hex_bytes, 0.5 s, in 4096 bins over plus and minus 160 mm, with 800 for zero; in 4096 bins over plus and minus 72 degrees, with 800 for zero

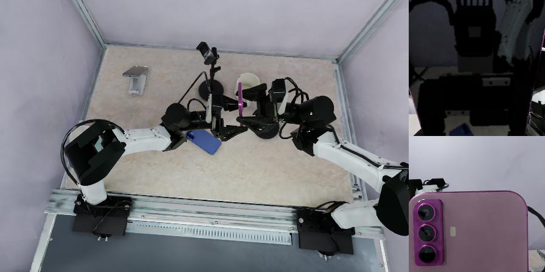R 102 525 291, -98 -21 3, 3 0 100, 71. L 117 585 290, 96 -27 -4, -4 -1 -100, 71. Camera 883, 1 93 37, 100 -1 0

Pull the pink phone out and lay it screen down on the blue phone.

7FF7F47FC80B801810AB08067E77FF80E801802006
